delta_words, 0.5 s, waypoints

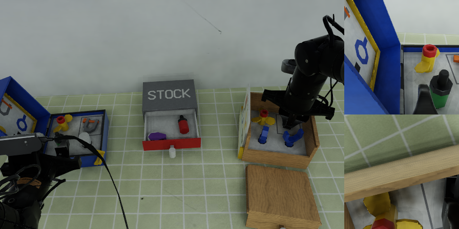R 256 523 443, 7 98 16, 90 1 -43, 10. L -271 489 363, -9 34 94, 100 0 9, 48. Camera 581, -3 74 67, 100 4 0

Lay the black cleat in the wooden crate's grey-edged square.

R right 1 down 1 tipaway 0 open 15 L left 2 down 6 away 16 tipaway 0 close 5
